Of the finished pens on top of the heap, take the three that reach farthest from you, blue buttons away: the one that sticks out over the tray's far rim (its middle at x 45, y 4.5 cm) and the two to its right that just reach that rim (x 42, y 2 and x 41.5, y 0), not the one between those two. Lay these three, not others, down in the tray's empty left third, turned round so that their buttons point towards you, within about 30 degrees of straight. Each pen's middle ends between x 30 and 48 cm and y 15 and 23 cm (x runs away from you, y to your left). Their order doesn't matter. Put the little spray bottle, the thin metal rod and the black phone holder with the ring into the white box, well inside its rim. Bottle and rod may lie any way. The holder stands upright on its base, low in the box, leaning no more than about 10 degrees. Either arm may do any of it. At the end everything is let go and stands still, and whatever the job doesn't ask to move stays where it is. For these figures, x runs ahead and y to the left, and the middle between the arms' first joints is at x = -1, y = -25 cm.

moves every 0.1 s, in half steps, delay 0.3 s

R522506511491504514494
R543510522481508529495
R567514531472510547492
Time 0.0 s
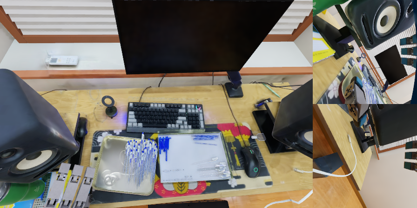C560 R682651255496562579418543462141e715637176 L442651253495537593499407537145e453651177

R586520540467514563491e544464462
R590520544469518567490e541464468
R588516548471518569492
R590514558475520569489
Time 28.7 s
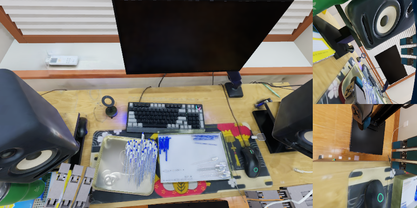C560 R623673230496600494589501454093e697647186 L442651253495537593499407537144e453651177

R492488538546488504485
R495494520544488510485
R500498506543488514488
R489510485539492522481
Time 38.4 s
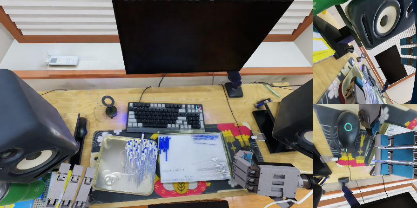C560 R597664269508579561586526455001e706633218 L442651253495537593499407537144e453651177

hold
hold
hold
R494498508500504500500
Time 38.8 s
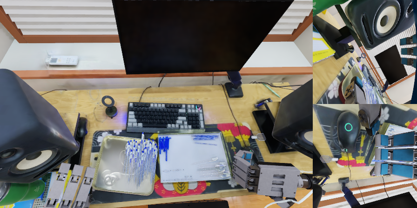C560 R597664269508579560586526455001e707632218 L442651253495537593499407537144e453651177

R487496517500508500500
R479498531498516502500
R472502543496522502500
R474506539492524504500
R476504535486526507500
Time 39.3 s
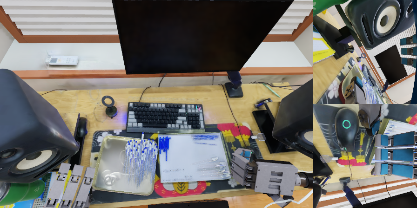C560 R595663272511580559583526450001e704633218 L442651253495537593499407537144e453651177

R471494523485522515500
R465484512487518521500
R458490504495508522500
R450498498505500520500
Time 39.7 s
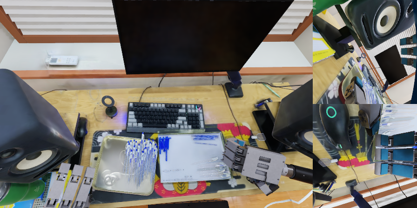C560 R590664281517585550571524434001e693638215 L442651253495537593499407537144e453651177

R450510498503498514500
R450518500500498508500
R464518502498496502500
R476514501496494498500
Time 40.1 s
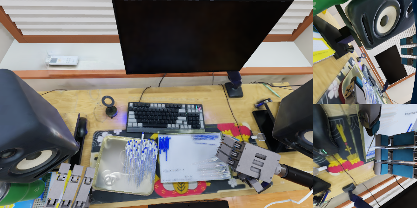C560 R580662282506588547563534430001e688640214 L442651253495537593499407537144e453651177

R490508504
hold
Re494506492
Re494508492
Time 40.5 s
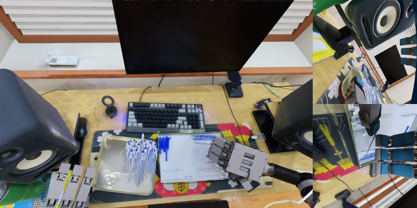C560 R573666282503589546564533431002e687635222 L442651253495537593499407537144e453651177

R498498496
hold
hold
hold
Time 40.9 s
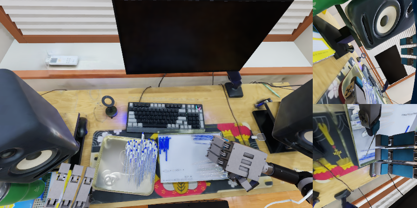C560 R573666282504589546564533431002e686635222 L442651253495537593499407537144e453651177

hold
hold
hold
hold
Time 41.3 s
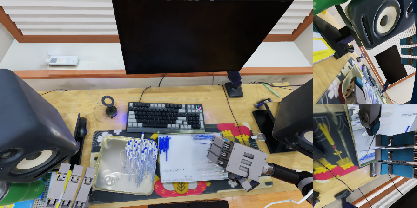C560 R573666282504589546564533431002e686635222 L442651253495537593499407537144e453651177

R498504498498500498500e492504494
R498508498496498498500e492502498
R498512496494498498500
R498516496492498498500
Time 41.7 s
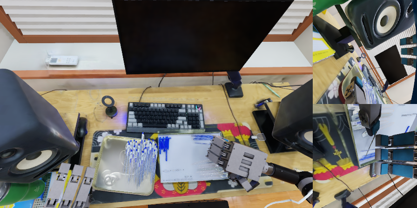C560 R573666282504589546564533431002e686636222 L442651253495537593499407537144e453651177

R496518496492498498500e501486520
R498518498492498496500
R498516498496498496500
R498510498496498498500
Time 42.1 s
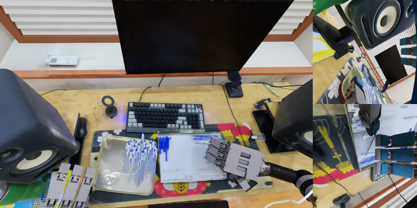C560 R572669281505591542566529431002e685636222 L442651253495537593499407537144e453651177

R498504498
hold
hold
hold
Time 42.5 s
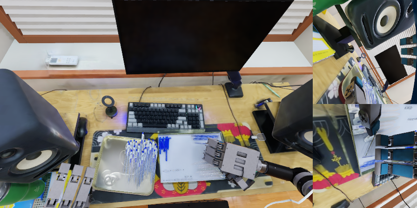C560 R572672280506592537568524430002e684634225 L442651253495537593499407537144e453651177

R500500500500500500520
R500500500500500500520
R500500500500500500509
hold
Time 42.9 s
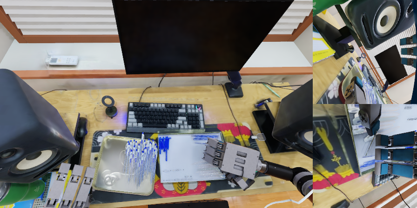C560 R572672280506593537568524430007e684634225 L442651253495537593499407537144e453651177

hold
hold
hold
hold
